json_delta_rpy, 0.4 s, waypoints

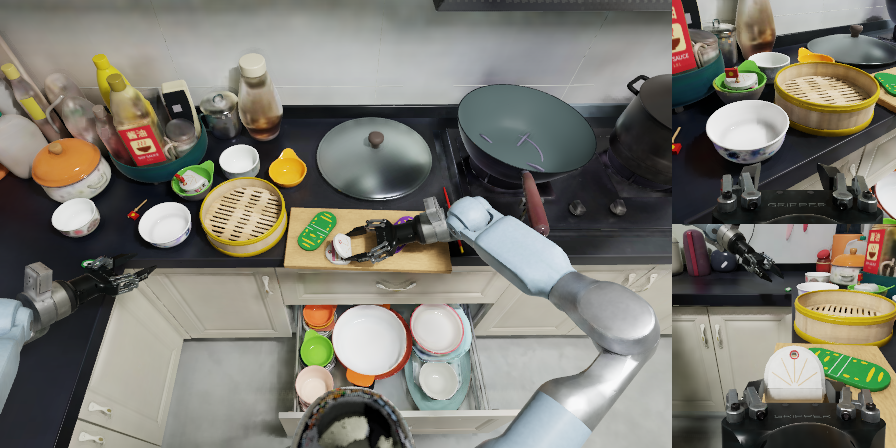R 528 -10 50, -4 93 -36, 100 4 0, 66. L 471 462 77, 73 -45 -51, -53 -85 0, 62. Camera 2 18 891, 58 0 -82, 0 -100 0

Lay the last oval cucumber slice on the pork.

{"right": {"position": {"x": 0.2, "y": -0.2, "z": 0.1}, "rotation": {"roll": 0.0, "pitch": 0.0, "yaw": -0.1}, "grip": 0.23}, "left": {"position": {"x": -7.3, "y": 52.3, "z": -7.5}, "rotation": {"roll": 0.0, "pitch": -0.4, "yaw": 7.9}, "grip": 0.61}}
